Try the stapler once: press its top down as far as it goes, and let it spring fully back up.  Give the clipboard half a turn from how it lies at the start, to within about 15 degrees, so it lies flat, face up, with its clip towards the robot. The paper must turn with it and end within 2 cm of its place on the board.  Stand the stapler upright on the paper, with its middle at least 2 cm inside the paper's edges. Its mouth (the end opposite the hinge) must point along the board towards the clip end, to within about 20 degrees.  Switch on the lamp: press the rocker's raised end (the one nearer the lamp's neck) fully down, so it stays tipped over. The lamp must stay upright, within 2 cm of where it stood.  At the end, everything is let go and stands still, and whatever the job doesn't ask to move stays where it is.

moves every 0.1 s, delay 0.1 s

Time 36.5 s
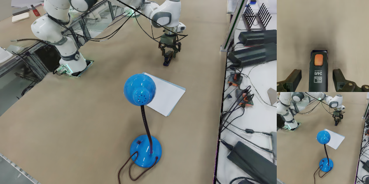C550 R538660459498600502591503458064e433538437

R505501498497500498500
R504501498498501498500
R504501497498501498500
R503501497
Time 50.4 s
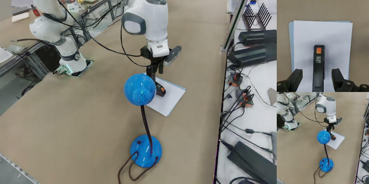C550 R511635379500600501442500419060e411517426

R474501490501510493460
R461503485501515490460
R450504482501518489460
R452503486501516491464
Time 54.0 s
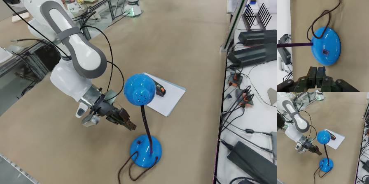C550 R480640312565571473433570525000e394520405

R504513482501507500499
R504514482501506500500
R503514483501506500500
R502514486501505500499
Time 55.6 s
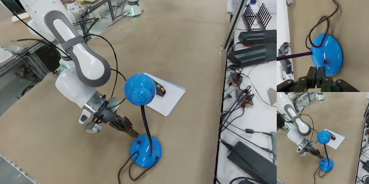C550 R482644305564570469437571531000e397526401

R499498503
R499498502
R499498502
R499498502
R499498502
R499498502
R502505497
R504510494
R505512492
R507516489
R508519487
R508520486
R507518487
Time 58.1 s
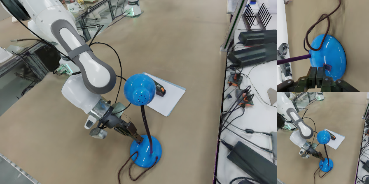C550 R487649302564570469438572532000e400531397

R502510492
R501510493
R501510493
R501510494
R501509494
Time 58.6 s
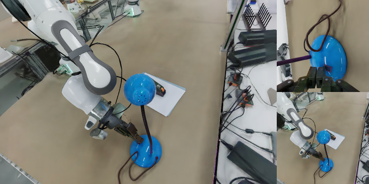C550 R487650301564570469438572532000e400532397

R501507496
R501505497
R500504499
R500504500
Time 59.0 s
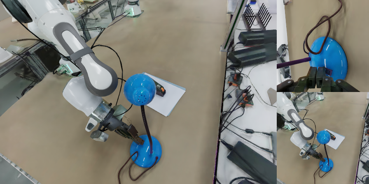C550 R487651300564570468437571531000e401533396

R499505501
R499505501
R499505501
R499505501
R499505501
R499505501
R499504501
R499504501
R495496504
R490487508
R482479516
R474471524
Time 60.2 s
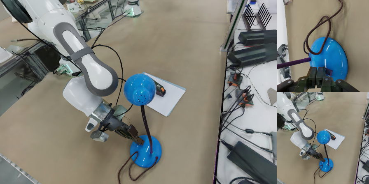C550 R487651300564570468437571531000e400533397

R475471524
R480470522
R485473518
R489477514
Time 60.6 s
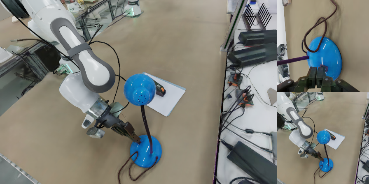C550 R483649302562572468436570531000e399530398

R491480513
R492481511
R493482510
R496483509
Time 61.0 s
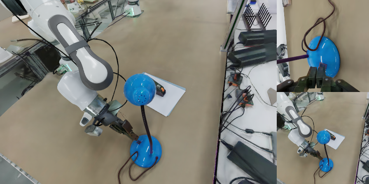C550 R481647304562572468436570532000e398527400

R499487507
R501492504
R502498501
R502502499
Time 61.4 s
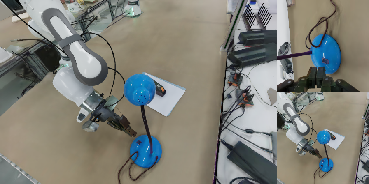C550 R480643306564571469437571531000e396524402

R502504498
R501504497
R501503496
R501503496
R501503496
R501503496
R502503497
R502503497
R502502496
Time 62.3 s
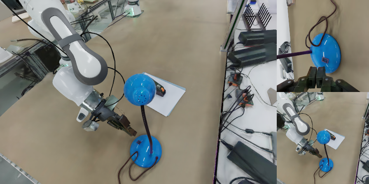C550 R480643307564571469437571531000e396523402

R502501496
R502500497
R501500498
hold
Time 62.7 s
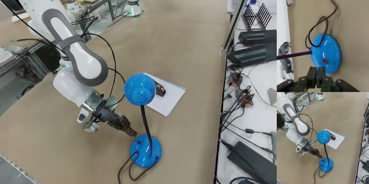C550 R481643306564570469437571531000e396524402

hold
hold
hold
R493496504500500501540
R486492507500500501540
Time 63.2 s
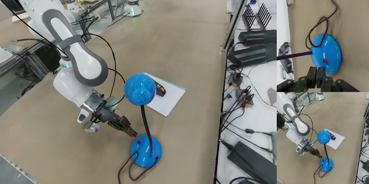C550 R481643306564570469437571531000e396524402

R479488511500500501540
R473484515500500501540
R476484516500499500540
R476481519501499500535
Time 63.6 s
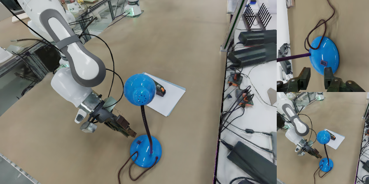C550 R478643305563571468437571531033e395523402

R478481521501499500526
R479482521501499500517
R483485520501499500507
R484486519
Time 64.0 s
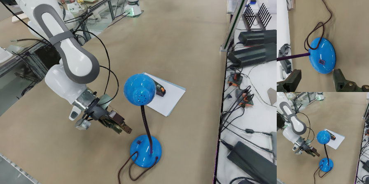C550 R473640307563571468436571531064e392520404

R485487518
R484487517
R484486517
R484486517
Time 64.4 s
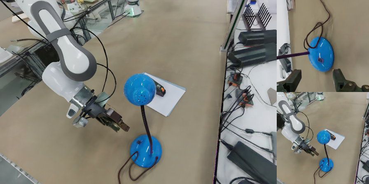C550 R471639308563571468436570531064e391518406

R485486517
R487487516
R490489515
R492490513
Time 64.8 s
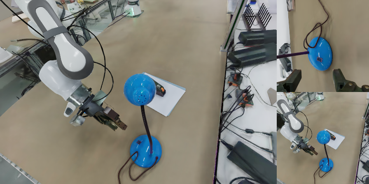C550 R469638309563571468436570531064e390516407

R493491513
R493491512
R493491512
R493491511
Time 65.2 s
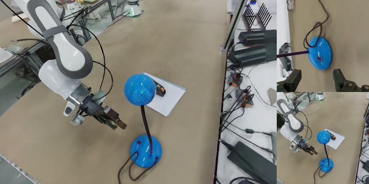C550 R469637310563571469436570531064e389516408

R494493508
R496496505
R499499502
R501502500
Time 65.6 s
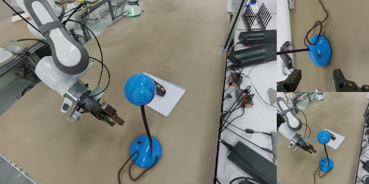C550 R467635313563571469436571531064e388513411

R502503498
R502503497
R502503497
R502503497
R502503497
R502503497
R502503497
R502503497
R502503497
R502502497
R502502497
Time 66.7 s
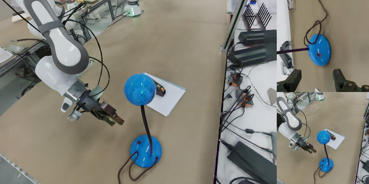C550 R467635313563571469436570531064e388513411

R502501497
R501500498
hold
hold
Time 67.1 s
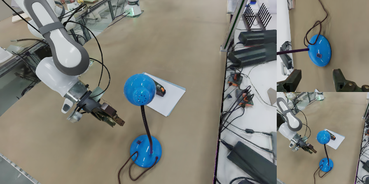C550 R467635312564571469436571531064e388514410

hold
hold
hold
hold
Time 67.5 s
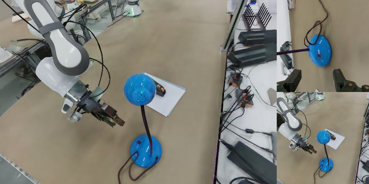C550 R467635312564571469436571531064e388514410

done
